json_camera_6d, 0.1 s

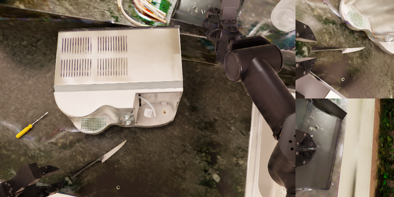R 213 -281 1043, 0 -57 82, 100 1 1, 3. L -279 245 997, 47 -2 88, 52 81 -26, 34. Camera 1138, 0 -30 -96
{"right": {"position": [0.213, -0.281, 1.043], "rotation": [0.015, -0.821, -0.570, 1.000, 0.013, 0.007], "gripper": 0.003}, "left": {"position": [-0.279, 0.245, 0.997], "rotation": [0.709, -0.582, -0.398, 0.522, 0.813, -0.259], "gripper": 0.034}}

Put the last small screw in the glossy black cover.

{"right": {"position": [0.214, -0.280, 1.045], "rotation": [0.016, -0.823, -0.568, 1.000, 0.014, 0.007], "gripper": 0.000}, "left": {"position": [-0.279, 0.245, 0.997], "rotation": [0.709, -0.582, -0.398, 0.522, 0.813, -0.258], "gripper": 0.034}}
